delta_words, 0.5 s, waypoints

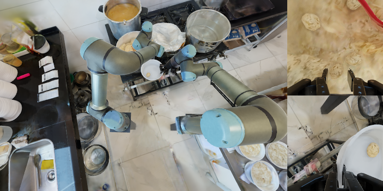R 125 846 454, -39 92 8, -90 -40 17, 9. L 0 942 730, -3 99 13, -64 -12 76, 40. Camera 986, -3 96 29, 100 3 0

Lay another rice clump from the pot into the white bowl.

R right 0 close 1 L left 1 down 22 away 1 tipaway 1 ccw 1 close 1
